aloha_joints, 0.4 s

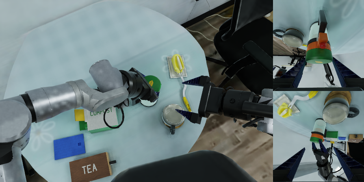R joints -53 -103 86 -122 -36 -14 107, 357 -216 192, 52 60 -61, -85 47 -25, 103. L joints -100 34 -99 -82 -85 -28 85, 448 -122 150, 22 -50 -84, 92 39 1, 86. Camera 148 7 867, 37 -9 -92, -23 -97 0
[-1.744, 0.585, -1.721, -1.437, -1.477, -0.480, 1.486, 0.83, -0.933, -1.800, 1.496, -2.138, -0.629, -0.248, 1.860, 0.99]

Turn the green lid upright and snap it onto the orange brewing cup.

[-1.742, 0.577, -1.715, -1.424, -1.469, -0.485, 1.498, 0.70, -0.933, -1.800, 1.496, -2.138, -0.629, -0.248, 1.860, 1.00]
